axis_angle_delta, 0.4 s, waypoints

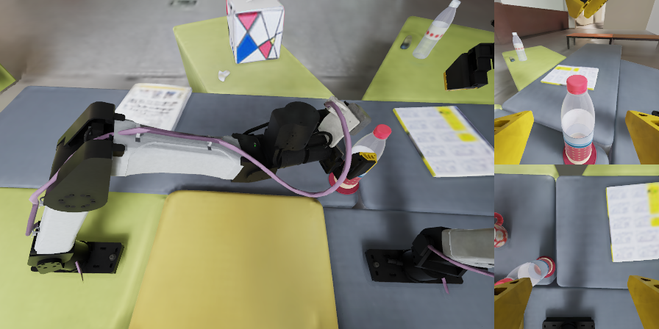R 277 -444 318, 45 1 -89, 1 -100 0, 94. L 217 -239 226, 32 -94 -12, -95 -33 0, 93. Camera -79 -18 573, 54 2 -84, 3 -100 -1

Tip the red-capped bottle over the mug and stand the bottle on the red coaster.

right position: 0.0 0.0 0.0
left position: 0.0 0.0 -0.2; rotation: 0.67 0.75 -0.01 0.5; gripper: 9.4
